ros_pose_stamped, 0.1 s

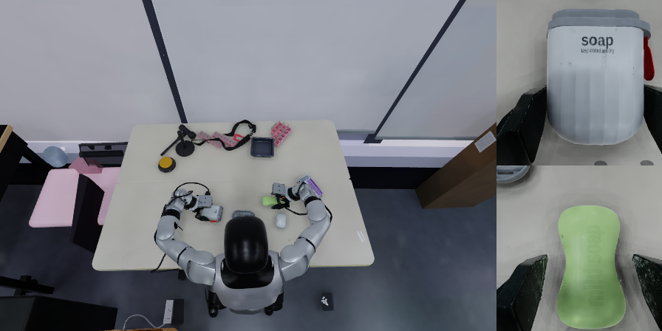R 327 -132 22, 6 68 -73, 99 -11 -2, 66. L 286 154 23, -12 -59 -80, -98 17 3, 67. Camera -159 8 1133, 52 -3 -85, -6 -100 0
right_pose: {position: {x: 0.3267, y: -0.1319, z: 0.0218}, orientation: {x: -0.696, y: -0.617, z: -0.267, w: 0.252}}
right_gripper: {position: 0.0656}
left_pose: {position: {x: 0.2858, y: 0.1535, z: 0.0228}, orientation: {x: 0.614, y: -0.723, z: 0.194, w: 0.249}}
left_gripper: {position: 0.0673}

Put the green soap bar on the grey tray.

right_pose: {position: {x: 0.3258, y: -0.1305, z: 0.0202}, orientation: {x: -0.696, y: -0.619, z: -0.264, w: 0.250}}
left_gripper: {position: 0.0264}
